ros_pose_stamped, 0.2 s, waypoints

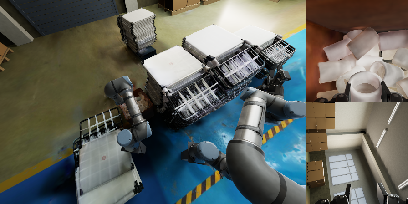R 452 -609 1111, 93 -18 32, -33 0 94, 43. L 566 579 316, -10 26 -96, 61 -75 -26, 45. Camera -116 -2 1587, 49 14 -86, 15 -99 -8
right_pose: {position: {x: 0.4518, y: -0.6087, z: 1.1112}, orientation: {x: 0.461, y: 0.355, z: 0.538, w: 0.610}}
right_gripper: {position: 0.0426}
left_pose: {position: {x: 0.5659, y: 0.5793, z: 0.3163}, orientation: {x: -0.934, y: -0.329, z: 0.005, w: 0.138}}
left_gripper: {position: 0.0448}

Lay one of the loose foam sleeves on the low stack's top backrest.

right_pose: {position: {x: 0.4519, y: -0.6086, z: 1.1112}, orientation: {x: 0.461, y: 0.355, z: 0.538, w: 0.610}}
right_gripper: {position: 0.0423}
left_pose: {position: {x: 0.5639, y: 0.5808, z: 0.3976}, orientation: {x: -0.934, y: -0.330, z: 0.004, w: 0.139}}
left_gripper: {position: 0.0048}
